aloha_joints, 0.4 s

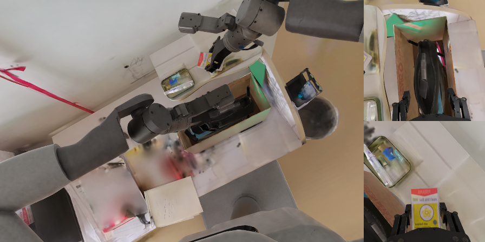R joints 86 43 -101 -92 76 46 12, 500 -90 223, 28 42 -86, 83 -55 0, 49. L joints -97 34 113 -114 -77 40 -5, 345 -35 220, 13 -48 -87, -99 -6 -12, 66. Camera 156 -52 883, 29 15 -95, -32 -92 -24
[-1.700, 0.591, 1.977, -1.988, -1.350, 0.703, -0.079, 0.91, 1.509, 0.758, -1.764, -1.597, 1.323, 0.797, 0.209, 0.68]

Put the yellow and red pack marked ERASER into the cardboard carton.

[-1.602, 0.895, 2.118, -2.204, -1.006, 0.355, 0.013, 0.84, 1.560, 0.848, -1.834, -1.687, 1.091, 0.682, 0.476, 0.09]
